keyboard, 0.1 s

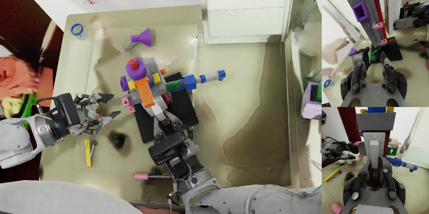R -169 723 244, -43 -13 89, 90 2 44, 17. L -288 735 283, 90 20 37, 29 35 -89, 29. Camera 847, -21 92 34, 97 23 0

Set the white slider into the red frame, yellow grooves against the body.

R> a1 f1 w3 x17
